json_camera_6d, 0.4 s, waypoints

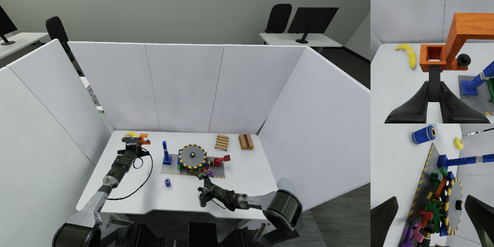R 72 323 835, -61 -11 79, -22 -93 -30, 98. L -257 137 821, -3 -12 99, 100 5 4, 14. Camera 944, 0 -68 -73
{"right": {"position": [0.072, 0.323, 0.835], "rotation": [-0.761, 0.355, -0.542, -0.222, -0.929, -0.297], "gripper": 0.098}, "left": {"position": [-0.257, 0.137, 0.821], "rotation": [0.051, -0.992, -0.116, 0.998, 0.047, 0.036], "gripper": 0.014}}

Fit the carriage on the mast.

{"right": {"position": [0.072, 0.323, 0.835], "rotation": [-0.761, 0.356, -0.543, -0.222, -0.929, -0.297], "gripper": 0.098}, "left": {"position": [-0.147, 0.108, 0.812], "rotation": [0.056, -0.997, 0.048, 0.997, 0.054, -0.055], "gripper": 0.000}}
